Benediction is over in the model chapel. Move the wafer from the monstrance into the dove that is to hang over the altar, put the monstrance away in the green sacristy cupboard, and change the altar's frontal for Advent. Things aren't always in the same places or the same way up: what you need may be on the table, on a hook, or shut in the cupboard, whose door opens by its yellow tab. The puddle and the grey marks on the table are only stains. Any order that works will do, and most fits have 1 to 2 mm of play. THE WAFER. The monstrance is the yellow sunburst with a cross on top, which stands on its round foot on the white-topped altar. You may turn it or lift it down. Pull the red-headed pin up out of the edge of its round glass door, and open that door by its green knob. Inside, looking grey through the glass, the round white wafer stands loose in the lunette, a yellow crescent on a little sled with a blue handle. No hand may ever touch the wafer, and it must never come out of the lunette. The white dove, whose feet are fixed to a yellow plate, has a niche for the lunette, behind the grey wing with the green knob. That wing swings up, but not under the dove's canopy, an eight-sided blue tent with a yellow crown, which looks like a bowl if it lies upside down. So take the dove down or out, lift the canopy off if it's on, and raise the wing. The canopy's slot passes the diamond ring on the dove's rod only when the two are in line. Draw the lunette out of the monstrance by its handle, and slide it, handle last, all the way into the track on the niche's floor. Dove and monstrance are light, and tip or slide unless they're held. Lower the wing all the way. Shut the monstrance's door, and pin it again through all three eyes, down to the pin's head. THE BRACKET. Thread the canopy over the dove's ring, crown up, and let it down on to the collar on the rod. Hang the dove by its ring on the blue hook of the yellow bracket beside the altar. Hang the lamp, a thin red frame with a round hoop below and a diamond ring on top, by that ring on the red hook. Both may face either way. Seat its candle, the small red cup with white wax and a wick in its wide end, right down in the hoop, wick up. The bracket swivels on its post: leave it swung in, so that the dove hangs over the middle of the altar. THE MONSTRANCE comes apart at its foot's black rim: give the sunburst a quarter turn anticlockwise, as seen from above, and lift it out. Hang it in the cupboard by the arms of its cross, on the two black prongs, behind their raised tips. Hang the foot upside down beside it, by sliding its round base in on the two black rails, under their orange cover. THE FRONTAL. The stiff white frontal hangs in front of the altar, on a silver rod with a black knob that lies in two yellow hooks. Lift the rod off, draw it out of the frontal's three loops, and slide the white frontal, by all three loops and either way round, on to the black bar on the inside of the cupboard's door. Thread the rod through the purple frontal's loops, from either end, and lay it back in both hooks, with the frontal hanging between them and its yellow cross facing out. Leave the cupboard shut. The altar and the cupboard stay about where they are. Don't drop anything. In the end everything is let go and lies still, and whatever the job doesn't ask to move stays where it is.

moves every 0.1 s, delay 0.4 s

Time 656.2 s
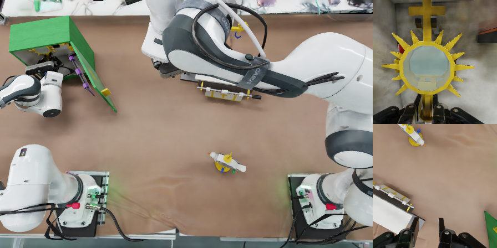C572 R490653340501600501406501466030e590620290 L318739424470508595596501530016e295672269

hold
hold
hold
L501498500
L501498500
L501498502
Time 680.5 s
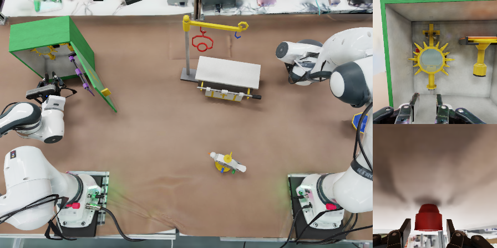C572 R670759417580558517479500598055e622633324 L327738393471508595596501529027e296670243

R500499499500501500461
R500499499500501500461
hold
hold
hold
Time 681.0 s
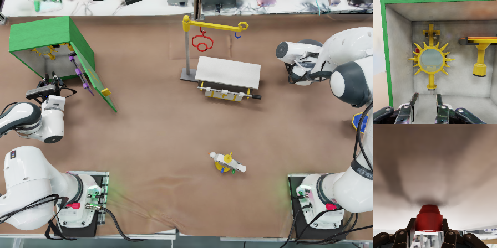C572 R670759417580558517479500598040e622633325 L327738393471508595596501529027e296670243

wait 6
R500490499
R500480499
R498472498500500500490
R495466496
R476459490501495503490
R459455483501491505490
R449457477500489506490
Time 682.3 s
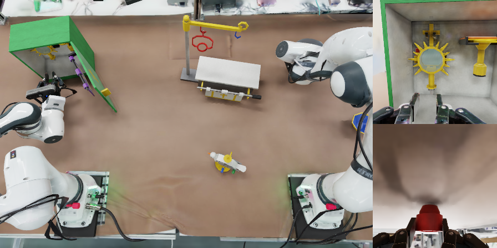C572 R670757418580557517480499598040e622632324 L327738393471508595596501529027e296670243

R447461474499488505490
R451465474499488505490
R467475477498490503490
R469477479498490502490
R468478481497490502490
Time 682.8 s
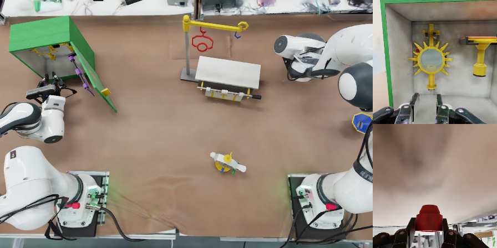C572 R660746418578559522477494597040e622625318 L327738393471508595596501529027e296670243

R462476482497489501490
R469478484497490501490
R467477483496490500490
R466476481495491500490
R462475480495490500490
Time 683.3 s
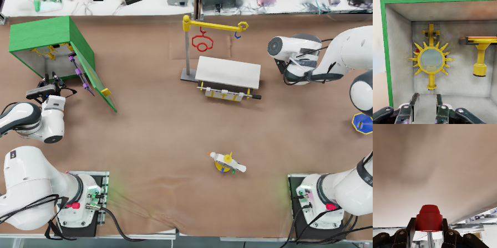C572 R645738413573562529469492595040e621617309 L327738393471508595596501529027e296670243

R469479480495492500490
R467479479495492500490
R466480478495491500490
R462479478495490500490
R470482479496492500490
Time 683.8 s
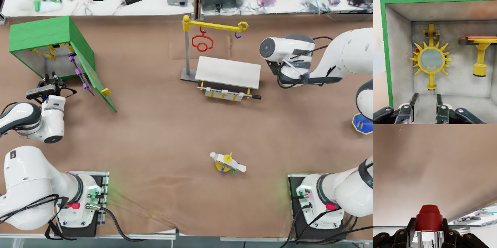C572 R631732412569564535460493591040e620613304 L327738393471508595596501529027e296670243

R468482479496491499490
R467482479496490499490
R462481478496489499490
R470483479497490499490
R469482479497490499490
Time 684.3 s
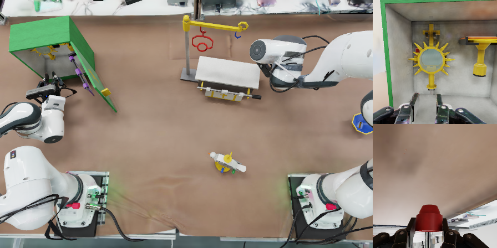C572 R617727408565565540452495588040e618610299 L327738393471508595596501529027e296670243

R468482479498489499490
R463481478498487498490
R471483480499489498490
R470482481499488497490
R468482482500487497490
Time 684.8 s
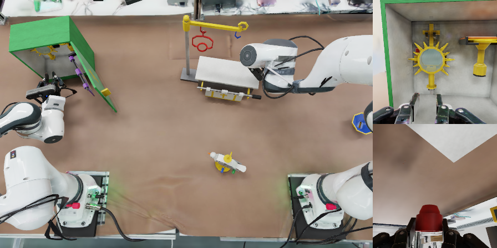C572 R603723405561565546444495582040e617608295 L327738393471508595596501529027e296670243

R464480482501485497490
R472482485501487497490
R471481484501487496490
R470480485502486496490
R464479485502485496490
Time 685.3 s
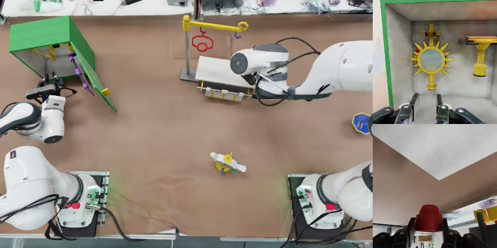C572 R588719401556565552435495576040e615607291 L327738393471508595596501529027e296670243

R472482486502487496490
R470481486501487496490
R468480487501487496490
R463478487501485496490
R469480490501487496490
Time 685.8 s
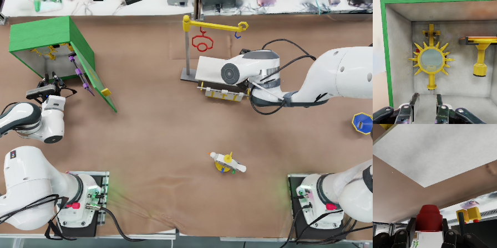C572 R575715397550563560426494568040e614606289 L327738393471508595596501529027e296670243

R467479490501487496490
R464479491501487495490
R459478491501486495490
R467481492501488495490
R465482492501488495490e493499490
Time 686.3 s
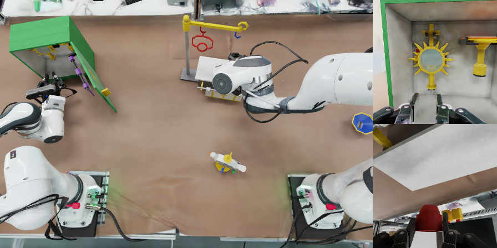C572 R561711392542562567418494557040e613605286 L327738393471508595596501529027e296670243

R463483493501488495490
R458482492501487495490
R465486494500489496490
R463487495500489496490
R462489496499489496490
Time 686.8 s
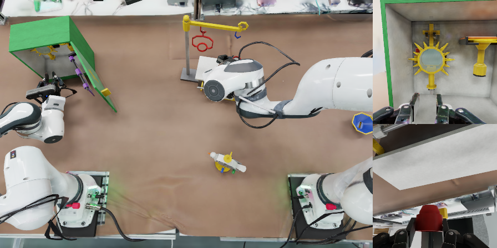C572 R547706389535561571412495547040e611605284 L327738393471508595596501529027e296670243

R456489495499488495490
R461492496499490496490
R458492495500490496490
R456492494500489496490
R452490493501488496490
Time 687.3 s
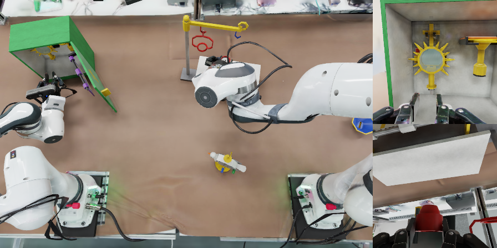C572 R534700385528559576407497537040e608606282 L327738393471508595596501529027e296670243

R460491495501490497490
R461491501501490497490
R463491507502490497490
R470493509502491497490
R479496516502493497490
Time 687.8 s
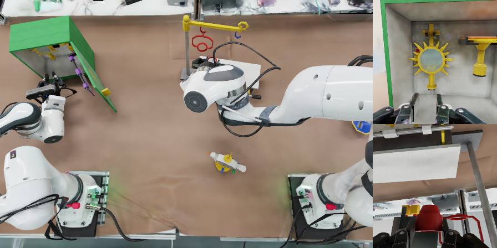C572 R520697382520559578404498527040e605607282 L327738393471508595596501529027e296670243

R486499520501494497490
R490500523501494497490
R493500524501495498490
R494501523501495498490
R494500519501495498490
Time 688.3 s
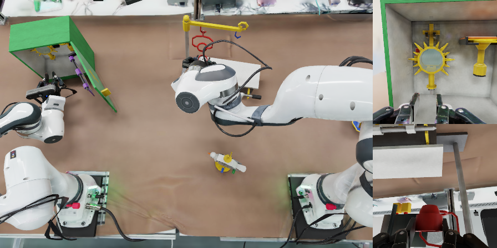C572 R511694383516558580402498521040e602609283 L327738393471508595596501529027e296670243

R493500517501494498490
R493500515501494498490
R493499515501494498490
R493499515501495498490
R493499512501495498490
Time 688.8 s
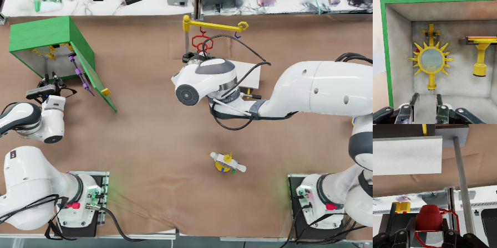C572 R512695389517558580402498522040e600611286 L327738393471508595596501529027e296670243

R492499510501495498490
R492500507501494498490
R492499506501494498490
R492499506501494498490
R493499506501494498490
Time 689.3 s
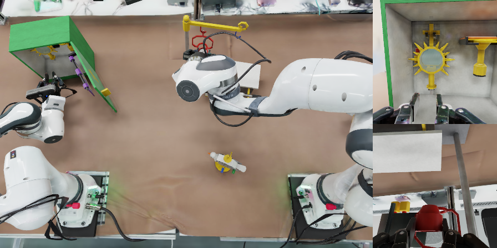C572 R512695392517558580402498522040e600612287 L327738393471508595596501529027e296670243

R493499506501495498490
R493499506501495498490
R493499506501495498490
R493499506501495498490
R493499506501495498490
R494499505500496498490
R496499503500497498490
R497499501
R497499500
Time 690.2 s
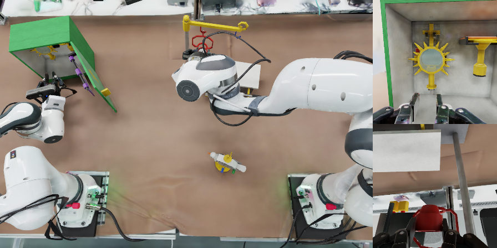C572 R511695393515558580402499520040e600612287 L327738393471508595596501529027e296670243

R498500499
R498500499
R498500499
R498499499
R498499499
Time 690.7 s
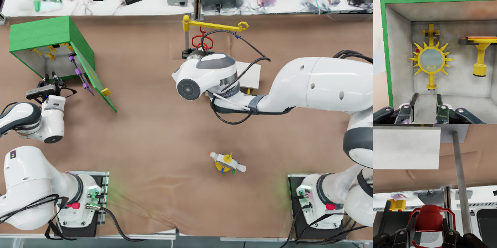C572 R510695394514558580401500517040e599612288 L327738393471508595596501529027e296670243

R498499499
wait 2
R500499503
R501499508
R502500512
R502500515
R502501515
R502501515
R502501515
R502500514
R502500512
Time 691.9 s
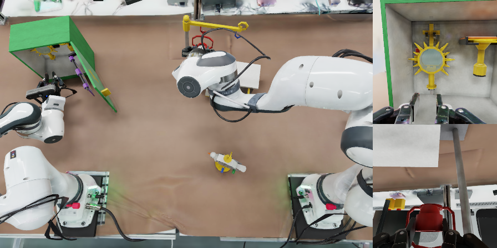C572 R511695397514557581401501517040e599613288 L327738393471508595596501529027e296670243

R502500512499501500490
R502500511
R502501511
R502502508
R502502505
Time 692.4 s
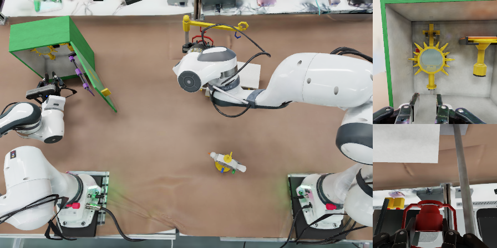C572 R511695401514557581401501517040e598614290 L327738393471508595596501529027e296670243

R502502502
R501501501
hold
hold
R501502500
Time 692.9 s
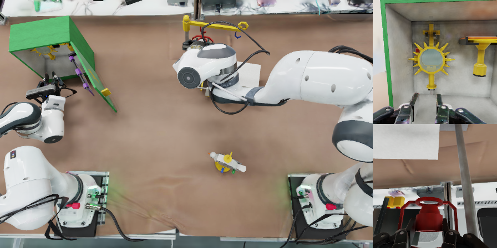C572 R511694404515557581402501517040e597615291 L327738393471508595596501529027e296670243

R501502500
R501502499
R501502499
R500502498
R500501497
R500501497
R500501497
R500501497
R500501497
R500501497
R500501498
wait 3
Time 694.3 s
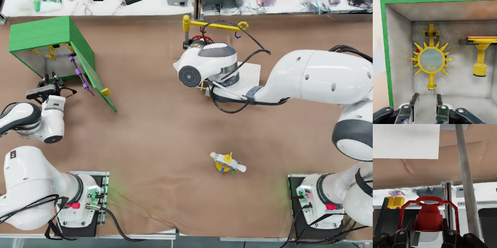C572 R512695405515557581402501517040e598616292 L327738393471508595596501529027e296670243

R501501499
R501503499
R501505500
R501507500
R501509500
R501510500
R501510500
R501509500
R501506500
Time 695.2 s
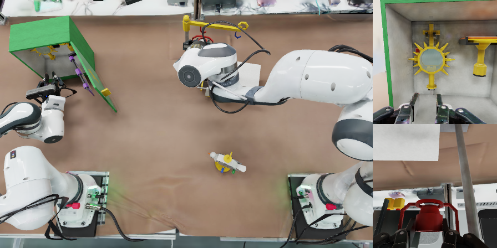C572 R512696404515558580402501518040e598616292 L327738393471508595596501529027e296670243

R501504500
hold
hold
hold
hold
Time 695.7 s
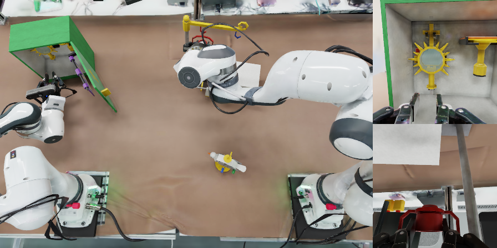C572 R512699404515559579402502517040e597617293 L327738393471508595596501529027e296670243

hold
hold
hold
hold
hold
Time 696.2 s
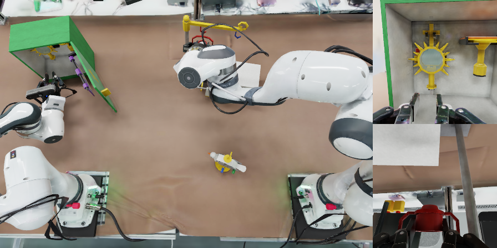C572 R512699404515559580402501518040e597617293 L327738393471508595596501529027e296670243

hold
hold
hold
hold
hold
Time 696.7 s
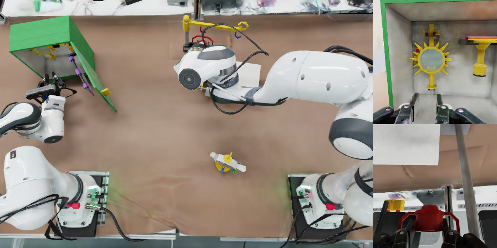C572 R512699405515558580402501518040e597617293 L327738393471508595596501529027e296670243

hold
R501499499501500500514
R501499499501500500509
R501499499500500500509
hold
R500497499
R499496499
R499496499
R499496499
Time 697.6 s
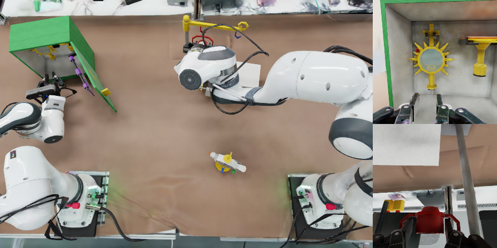C572 R512700405515558580402501517049e597617293 L327738393471508595596501529027e296670243

R500496499
R500496499
R500496499
R500496499
R499494497
R499492494
R498489489
R498487485
R499483478
R500480471
R501478466
R501477463499503499500
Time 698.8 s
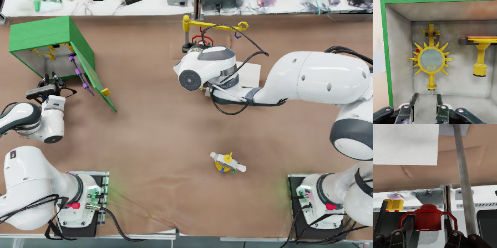C572 R511698403514558581401500517048e597616292 L327738393471508595596501529027e296670243

R503484471499503499500
R505491480498503499500
R507499489498503499500
R508502495498503499500
R507503496498503499500
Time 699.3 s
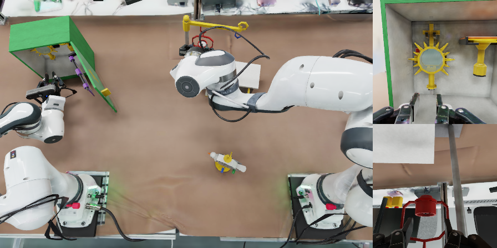C572 R508691395512556582401500515048e599613288 L327738393471508595596501529027e296670243

R506502497498503499500
R506501497498503499500
R506501497498503499500
R505501497498503499500
R505501497498503499500
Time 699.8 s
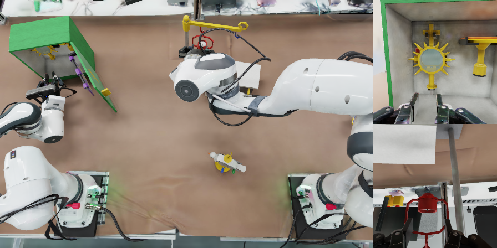C572 R508689392513556582401500515048e600611286 L327738393471508595596501529027e296670243

R505501497498503499500
R505501497498503500500
R505501497498503500500
R503500497
R503500497
R502500497
R502500497
R502500497
R502500497
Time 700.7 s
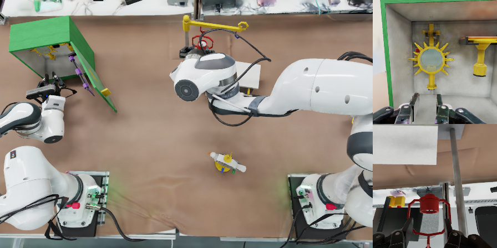C572 R509690392514556581401500517048e600611286 L327738393471508595596501529027e296670243

R502500497
R502499498
hold
hold
hold
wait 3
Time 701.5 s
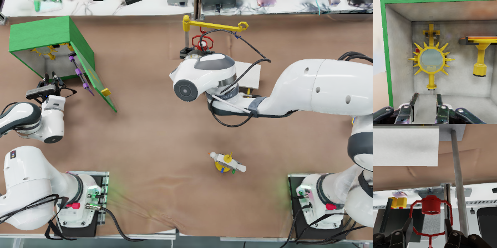C572 R509690391515557581402500518048e600611286 L327738393471508595596501529027e296670243

hold
hold
R506501487496503504500
R513503473492507508500
R514502472492507508500
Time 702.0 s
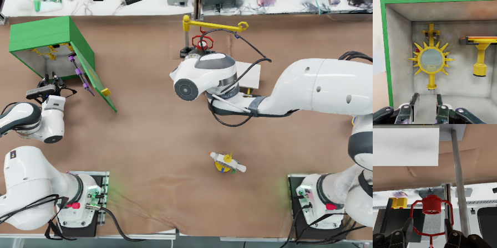C572 R510690391515557580402500518048e601611286 L327738393471508595596501529027e296670243

R519502472493507509500
R522504474493508510500
R524507476492509511500
R524508476491509512500
R525510478490509514486
R526512479489510516486
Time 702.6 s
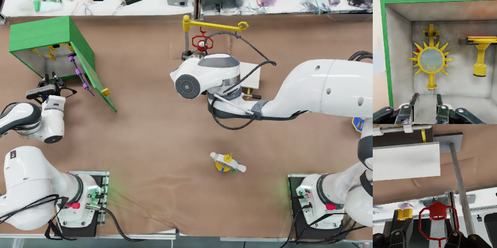C572 R512690384516566574404494526048e604608283 L327738393471508595596501529027e296670243

R528513482489511517487
R529513485490511517500
R529513487489512517500
R530514488489512518500
R531514489488513518500
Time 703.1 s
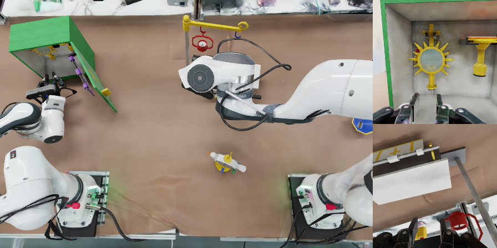C572 R520693376515577562409486540034e611604280 L327738393471508595596501529027e296670243

R533515491488513519500
R534514491488513518500
R534514492488513518500
R534513492488512518500
R534513492488512518500
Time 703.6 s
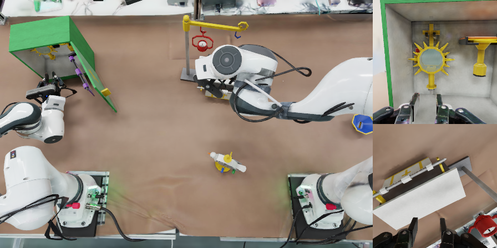C572 R529698372508588547420477555034e618601276 L327738393471508595596501529027e296670243

R534512492489512518500
R534512493489512518500
R533511493490512517500
R533511494490512517500
R532511494490512516500
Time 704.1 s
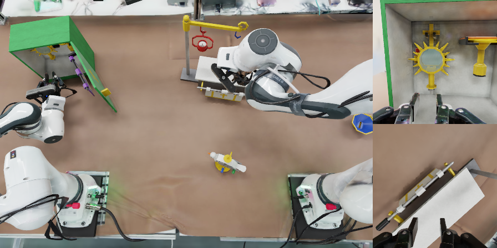C572 R541704368493596528440474575034e626598272 L327738393471508595596501529027e296670243

R531511495491512516500
R531511496491512516500
R531512496491512516500
R531513496490512516500
R531513497490512516500
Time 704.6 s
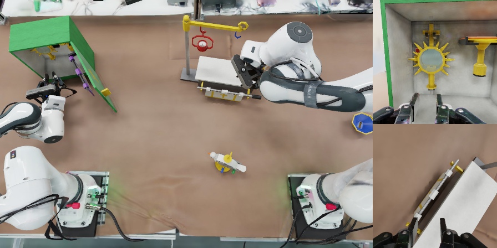C572 R551709365478596515457477587034e632597269 L327738393471508595596501529027e296670243

R531514497490512515500
R530515495489512515500
R529515495488512515500
R528516496488512516500
R528517498488512515500
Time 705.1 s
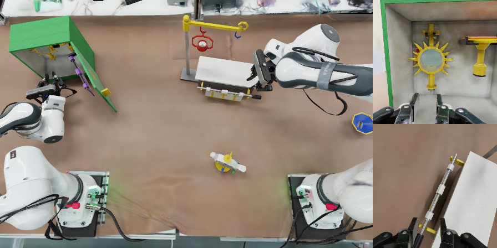C572 R563715364458591504479486597034e636597268 L327738393471508595596501529027e296670243

R529520501488512515500
R530524503488512514500
R531528506488512513500
R532530507488511512500
R531531508489510511500
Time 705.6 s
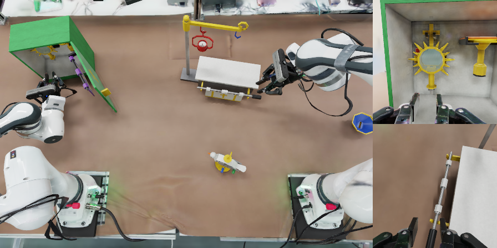C572 R572720361440580498497499600034e639597270 L327738393471508595596501529027e296670243

R528530508490509509500
R525528509491509508500
R522526510491508507500
R519525511492507507500
R512526511494506505500
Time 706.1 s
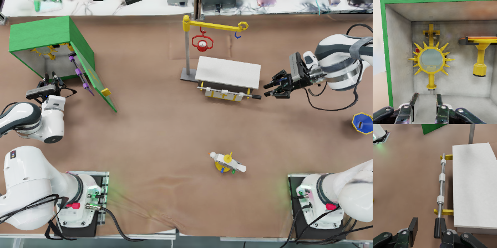C572 R581726360425566497510516598034e638598276 L327738393471508595596501529027e296670243

R505527510496504503500
R501526508497502501500
R498523507
R498520507
R497518506
